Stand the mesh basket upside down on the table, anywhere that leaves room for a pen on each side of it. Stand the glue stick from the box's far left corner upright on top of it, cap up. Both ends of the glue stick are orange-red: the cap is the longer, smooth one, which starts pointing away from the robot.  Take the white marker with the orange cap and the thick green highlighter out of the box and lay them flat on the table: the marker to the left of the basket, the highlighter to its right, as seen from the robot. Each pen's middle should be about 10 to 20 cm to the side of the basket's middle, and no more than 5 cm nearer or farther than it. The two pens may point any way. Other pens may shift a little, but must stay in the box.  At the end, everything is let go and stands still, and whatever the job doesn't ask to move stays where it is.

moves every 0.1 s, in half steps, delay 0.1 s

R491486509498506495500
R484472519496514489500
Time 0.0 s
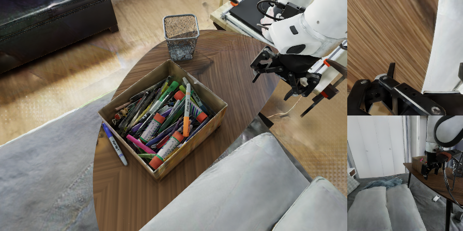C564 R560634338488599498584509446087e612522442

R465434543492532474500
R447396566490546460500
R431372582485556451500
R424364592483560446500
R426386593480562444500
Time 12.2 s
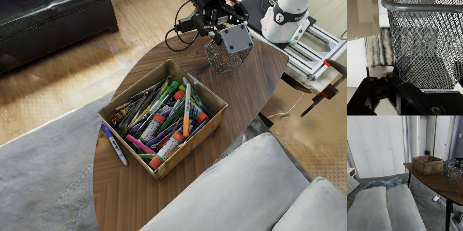C564 R536614363538504408593500538076e590524444

R495498497
R496498500
hold
hold
hold
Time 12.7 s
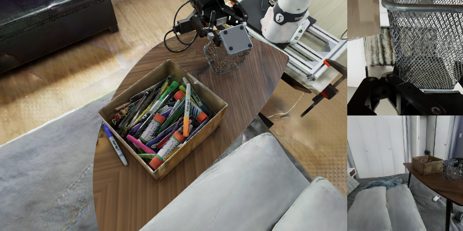C564 R536613363539504408592500539076e589524443

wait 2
R502508501
R502516501
R502534501
R502548501
R499552506502500501490
R495550511505500503490
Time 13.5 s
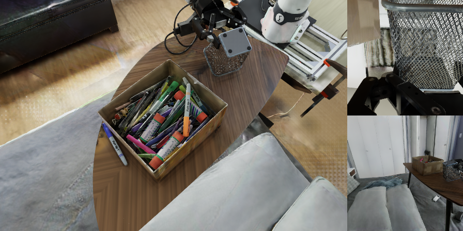C564 R536618363539504408592499539076e587525442

R490542517509500504490
R486534526512500508490
R485528528512500508490
R487532532514500509490
R492530527512500508490
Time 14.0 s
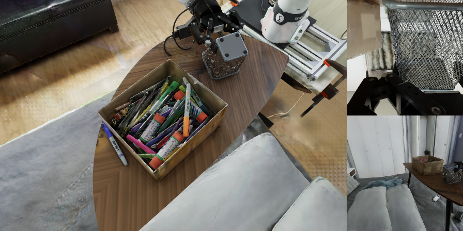C564 R535622364539506408592499539076e584526440

R494528522511500505490
R496526518511500505490
R497524516509500504490
R497524516509500504490
R497524516509500504490
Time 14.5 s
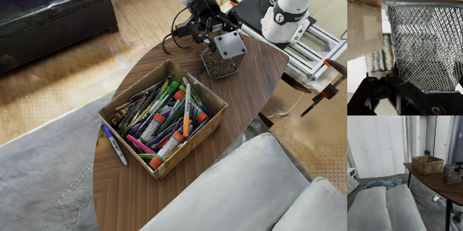C564 R534622365538508408592500539076e584526441

R500522515509500504490
R502516510505500503490
R505510504
R505508503
R506508501
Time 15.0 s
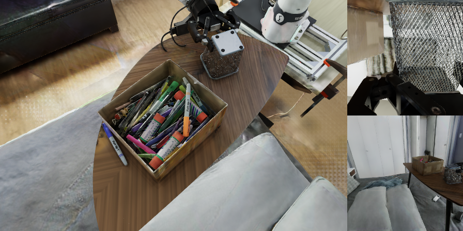C564 R533624367538511408592500538076e584526441

R506506501
R507504499
R507504499
R507504499
R507504499
R507504499
R507504499
R507504499
R507504499
R503502499500500500514
R498500499500500500512
R498490504500500500512
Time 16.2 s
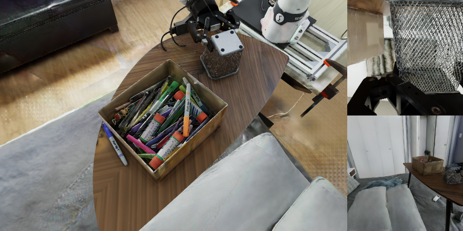C564 R533625368538512408592500538079e584526441

R496472503496500498506
R492438507495500497500
R487410514495502497500
R479382503509506500500
R475360488525510503500
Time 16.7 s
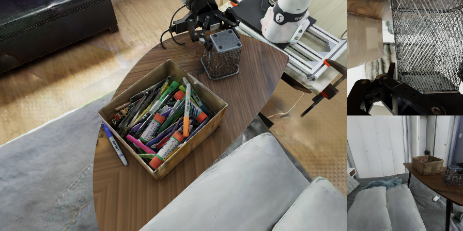C564 R533625369539516409592500539087e587525442

R472370461545514508500
R477386436557516511500
R481410418565516513500
R482434410568518510500
R479454407569518508500
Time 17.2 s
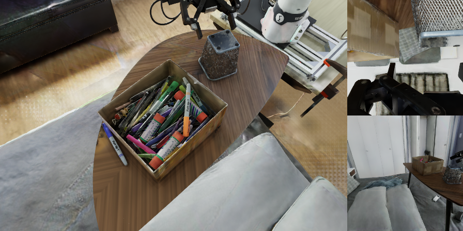C564 R525612363528550418595496530087e606522450

R474466404567520507500
R469476402568520505500
R464482397569520503500
R457488388569522503500
R450496380570524502500
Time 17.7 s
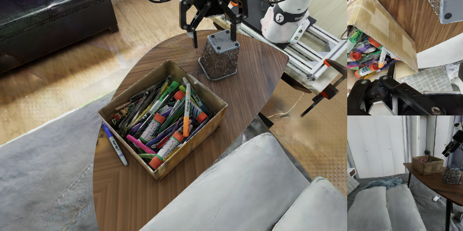C564 R521607348512585449598497518087e609523445

R442504369570524502500
R440510364571526500500
R439512366572526498500
R440512373567526498500
R451508402548522496500
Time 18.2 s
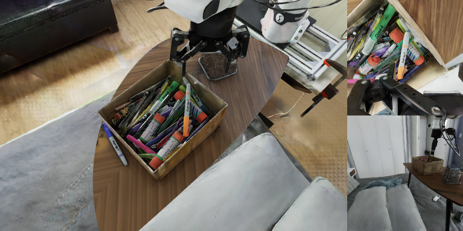C564 R513608329499600492600501507087e591527427

R451492415533522496500
R460476435524520496500
R479478464519516493500
R497486479512514492500
R507492490508512493500
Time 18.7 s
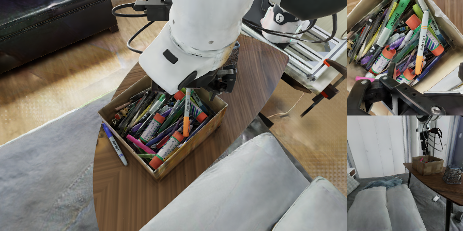C564 R505610316496599511600504501087e574540409

R512494499506510492500
R516492503506508492500
R517492506506508492500
R518494504505508494500
R514498502503506495500
